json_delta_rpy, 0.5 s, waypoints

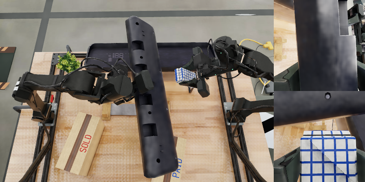R 71 -156 305, -1 85 -53, 100 -2 -5, 54. L 5 -19 356, 39 -75 -54, -3 -59 80, 56. Camera -305 13 1015, 41 0 -91, 0 -100 0

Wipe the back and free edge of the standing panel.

{"right": {"position": {"x": -147.3, "y": -5.0, "z": -8.1}, "rotation": {"roll": -1.3, "pitch": 1.8, "yaw": -7.2}, "grip": 0.49}, "left": {"position": {"x": 8.4, "y": -1.3, "z": 10.2}, "rotation": {"roll": -2.2, "pitch": 0.4, "yaw": -5.4}, "grip": 0.49}}
